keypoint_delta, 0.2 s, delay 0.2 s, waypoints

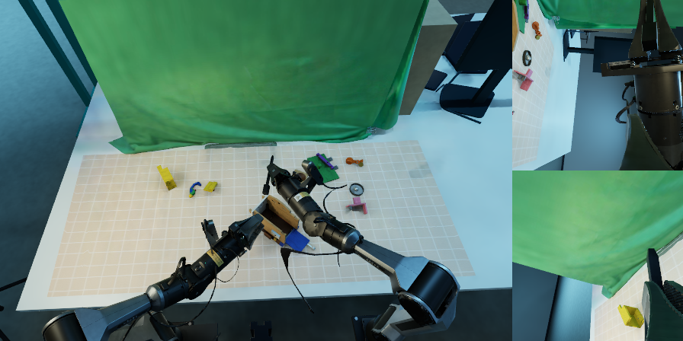R 34 737 502, -47 19 86, 44 90 4, 7. L -11 755 345, 73 2 69, -4 -100 7, 33. Camera 1027, -2 83 56, 100 2 0

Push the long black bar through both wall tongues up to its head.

R513493451520500510508488506 L513505490501475491519481485
